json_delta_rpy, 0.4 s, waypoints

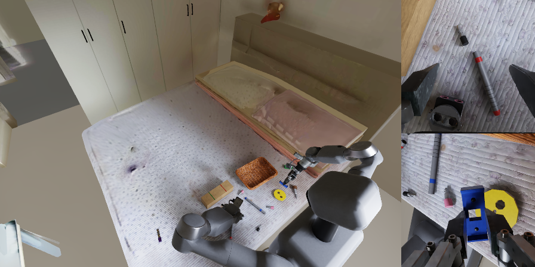R 326 -431 136, 6 59 -80, 40 -75 -52, 23. L 373 20 184, 24 -41 -88, -93 -35 -9, 77. Camera 41 520 1495, 56 -40 -73, -58 -81 0

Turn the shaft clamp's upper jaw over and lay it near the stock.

{"right": {"position": {"x": 49.7, "y": 144.3, "z": 50.1}, "rotation": {"roll": 23.2, "pitch": -0.8, "yaw": -2.3}, "grip": 0.05}, "left": {"position": {"x": 27.2, "y": -16.3, "z": 66.7}, "rotation": {"roll": -6.4, "pitch": -9.6, "yaw": -14.3}, "grip": 0.88}}
